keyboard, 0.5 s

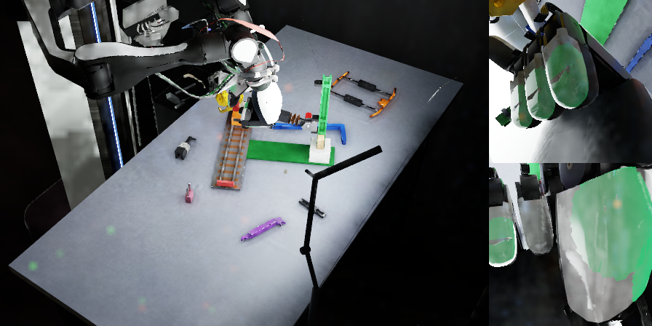R -18 857 1069, -36 58 74, -68 -70 22, 12, tips 34 90 70, 35 53 75, 22 75 8, 38 73 -4, 53 71 -16. L 12 832 1117, 14 -11 -98, 47 88 -3, 12, tips 28 -91 77, 26 -52 78, 19 -74 16, 36 -73 4, 52 -73 -7. Camera 1044, 0 70 71, 100 0 0

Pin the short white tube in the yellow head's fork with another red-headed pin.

R> x9 L> a4 f8 x12
